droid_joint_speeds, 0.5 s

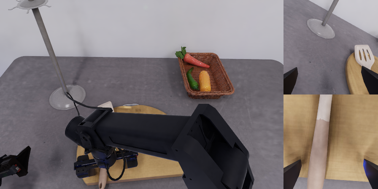R joints 58 121 92 -57 6 45, 233 42 32, 10 0 -100, 22 -97 3, 88. L joints 7 1 3 -18 16 -25, 228 287 120, 94 -14 -30, 2 -88 48, 88. Camera -35 -59 622, 71 2 -71, 3 -100 0

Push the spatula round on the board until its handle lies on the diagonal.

[-0.19, -0.26, -0.39, 0.21, -0.04, -0.69, 0.00, 0.00, 0.00, 0.00, 0.00, 0.00, 0.00, 0.00]
